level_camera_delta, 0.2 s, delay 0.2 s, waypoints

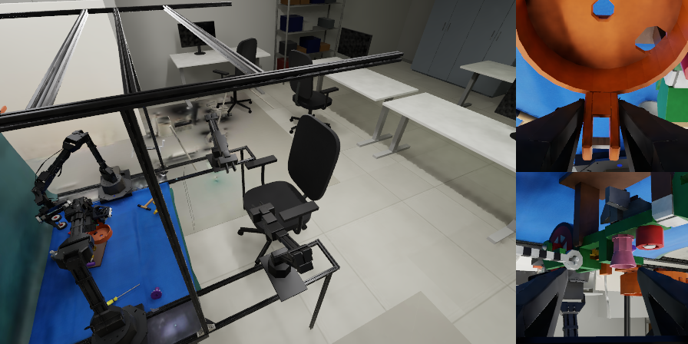R -973 1007 821, 59 67 -45, 59 2 80, 49. L -787 995 822, -6 97 24, -97 0 -24, 21. Camera 1182, 0 63 77, 100 0 0

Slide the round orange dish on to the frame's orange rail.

R500501499501499500501 L484499497500500500479
